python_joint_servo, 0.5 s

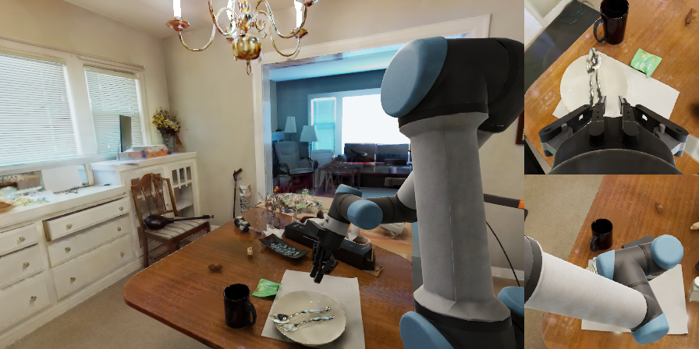R joints -227 -75 127 -137 -67 -97, 461 -159 116, 23 31 -92, 76 -65 -3, 26. Camera 133 529 595, 61 -77 -19, -79 -61 -3
arm.servo_j([-3.960, -1.312, 2.222, -2.399, -1.178, -1.697])
arm.gripper.move(0.026)

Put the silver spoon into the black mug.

arm.servo_j([-3.957, -1.284, 2.335, -2.487, -1.100, -1.852])
arm.gripper.move(0.025)
